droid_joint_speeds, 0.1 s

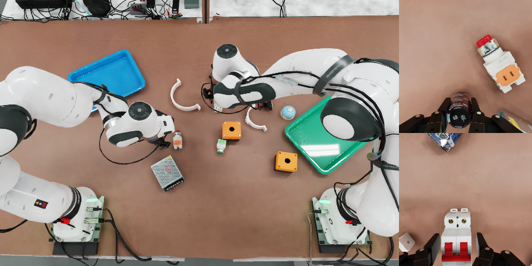R joints 40 36 5 -103 -3 141 47, 462 -55 45, 0 0 -100, 1 -100 0, 56. L joints -18 13 -28 -154 23 164 -39, 254 210 30, -1 -1 -100, -49 -87 1, 32. Camera -76 2 1064, 35 3 -94, 1 -100 -3

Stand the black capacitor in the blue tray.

[-0.01, -0.15, 0.01, 0.00, 0.01, -0.15, -0.01, 0.37, 0.30, -0.39, -0.29, 0.00, -0.78, -0.30, 0.76, 1.00]
